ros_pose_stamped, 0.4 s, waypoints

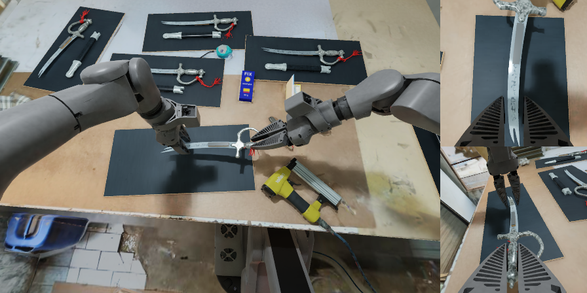R 450 123 117, -8 74 -66, 97 -8 -21, 20. L 455 350 67, -2 -17 -99, -100 -7 3, 37. Camera 190 215 719, 38 3 -93, 3 -100 -2
right_pose: {position: {x: 0.4501, y: 0.1232, z: 0.1170}, orientation: {x: -0.698, y: -0.587, z: -0.228, w: 0.342}}
right_gripper: {position: 0.0196}
left_pose: {position: {x: 0.4551, y: 0.3502, z: 0.0667}, orientation: {x: 0.728, y: -0.680, z: 0.052, w: 0.069}}
left_gripper: {position: 0.0375}

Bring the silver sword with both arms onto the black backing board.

right_pose: {position: {x: 0.4503, y: 0.1233, z: 0.1171}, orientation: {x: -0.698, y: -0.587, z: -0.227, w: 0.342}}
right_gripper: {position: 0.0000}
left_pose: {position: {x: 0.4563, y: 0.3496, z: 0.0608}, orientation: {x: 0.728, y: -0.680, z: 0.052, w: 0.069}}
left_gripper: {position: 0.0000}
